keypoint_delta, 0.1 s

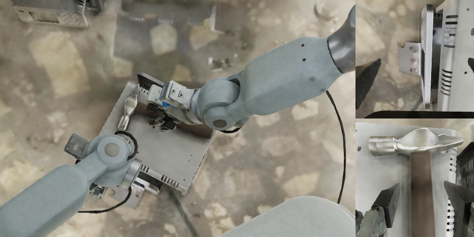R -59 1291 326, -48 86 16, 32 0 95, 56. L -158 1281 183, -10 99 8, 45 -3 89, 101. Camera 1434, 0 97 23, 100 0 0

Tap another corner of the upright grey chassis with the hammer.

R502502499499500495502500503 L500500500502500504498500496
